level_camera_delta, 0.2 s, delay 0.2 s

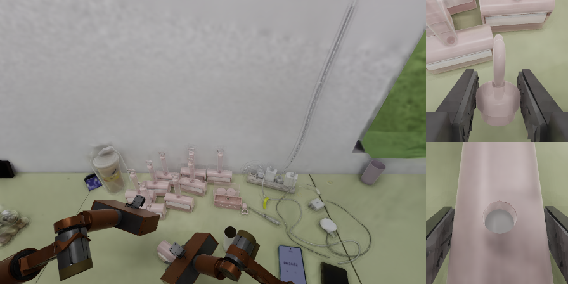R -131 691 279, -58 71 39, 56 0 83, 45. L -216 577 362, 19 79 58, 95 0 -32, 21. Base. Camera 733, 0 62 78, 100 1 0

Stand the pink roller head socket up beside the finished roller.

R500469502500500500496 L500500500500500500497 B500500500
